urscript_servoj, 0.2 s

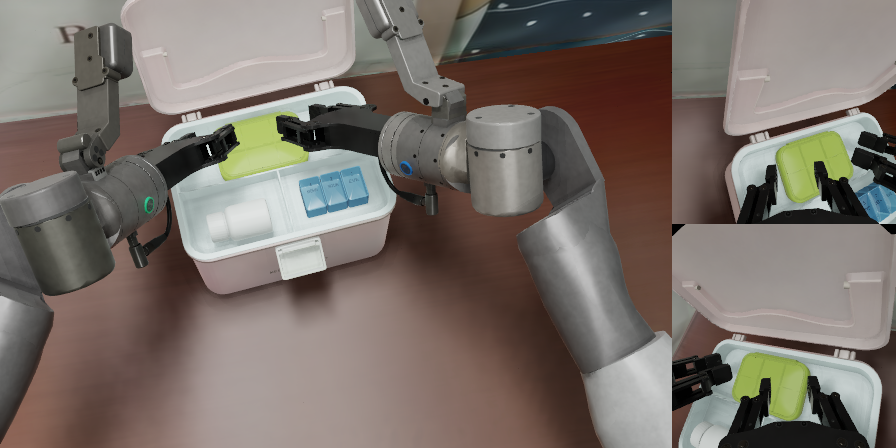R joints 18 10 -17 -89 37 55 3, 549 -38 152, 60 55 -58, 38 -83 -40, 36. L joints -25 23 31 -94 -81 45 36, 543 58 154, 62 -42 -66, -17 -90 41, 36. Camera 116 8 897, 39 -7 -92, -18 -98 0
servoj([0.3124, 0.1735, -0.3000, -1.5449, 0.6517, 0.9559, 0.0563]) # right
rq_move(130) # right
servoj([-0.4362, 0.4064, 0.5416, -1.6390, -1.4195, 0.7815, 0.6271]) # left
rq_move(128) # left

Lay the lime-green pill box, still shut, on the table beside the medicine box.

servoj([0.3099, 0.1764, -0.3065, -1.5339, 0.6485, 0.9437, 0.0624]) # right
rq_move(133) # right
servoj([-0.4374, 0.4028, 0.5495, -1.6260, -1.4094, 0.7728, 0.6100]) # left
rq_move(133) # left
